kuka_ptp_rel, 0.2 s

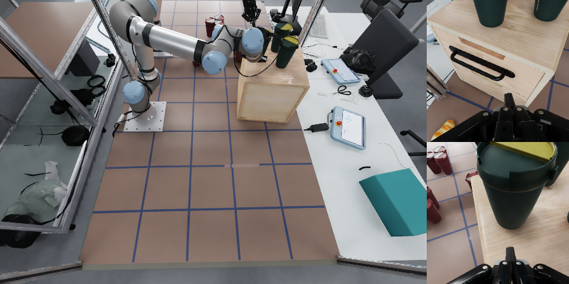R joints 69 -78 82 -95 -48 -89, 659 -297 379, 25 63 -74, 93 -37 0, 0. L joints -91 -112 -79 -57 48 57, 708 46 365, 28 -66 -69, -92 -39 0, 0. Camera 422 -1121 993, 2 48 -87, 100 -2 1

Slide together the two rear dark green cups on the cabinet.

R: PTP_REL {A1 0.36, A2 8.54, A3 -12.45, A4 4.58, A5 -0.30, A6 -0.97}
R: GRIP(0.1)
L: PTP_REL {A1 -3.18, A2 -6.97, A3 11.32, A4 -2.69, A5 3.03, A6 -4.15}
